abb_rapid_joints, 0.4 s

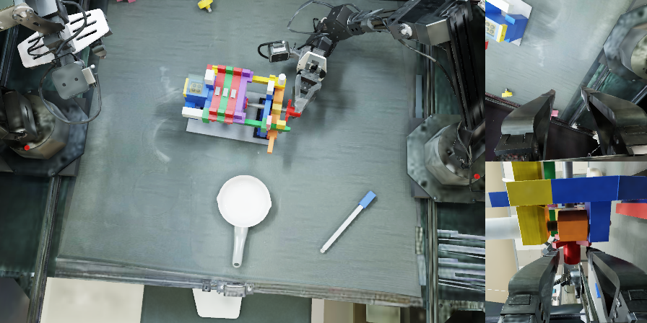R joints -44 42 16 70 102 -60, 72 -109 88, -94 34 -1, 1 -1 -100, 33. L joints 22 -36 26 0 91 86, 84 291 262, 5 -11 -99, -43 89 -12, 31. Camera -272 -11 1031, 23 1 -97, 7 -100 0
T_ROB_R: MoveAbsJ [-44.3,41.6,16.4,69.5,101.7,-60.0], vmax, fine, tool0;
T_ROB_R: g_MoveTo 32.7;
T_ROB_L: MoveAbsJ [21.7,-35.6,26.4,0.4,91.4,85.7], vmax, fine, tool0;
T_ROB_L: g_MoveTo 31.2;

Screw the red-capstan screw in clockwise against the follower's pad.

T_ROB_R: MoveAbsJ [-41.6,24.5,21.1,57.9,82.8,-55.7], vmax, fine, tool0;
T_ROB_R: g_MoveTo 33.0;
T_ROB_L: g_MoveTo 31.5;
